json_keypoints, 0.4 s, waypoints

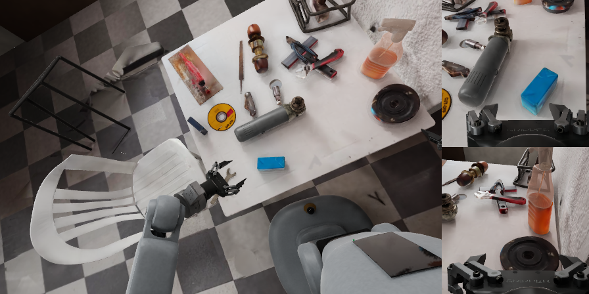R 305 -344 183, 79 21 -57, 27 -96 2, 102. L 342 238 141, 31 -65 -69, -92 -39 -5, 75. Camera 208 137 947, 27 16 -95, -26 -94 -23
{"right": {"points": [209.7, -369.1, 251.9, 288.3, -285.2, 182.0, 321.3, -402.4, 184.6]}, "left": {"points": [304.2, 316.4, 223.7, 298.1, 219.8, 138.2, 385.9, 256.7, 143.4]}}

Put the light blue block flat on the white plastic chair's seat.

{"left": {"points": [359.5, 285.0, 207.0, 311.1, 207.7, 116.0, 405.3, 203.6, 118.2]}}
